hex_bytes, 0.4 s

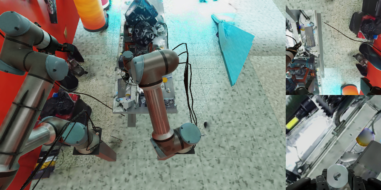R -92 1105 744, 0 100 0, -79 0 -61, 43. L -403 587 561, 0 89 46, -100 1 -2, 87. Camera 1203, 2 88 47, 100 -2 0

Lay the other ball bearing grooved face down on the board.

7988FC7F97F580475EF8D800800800800800800010
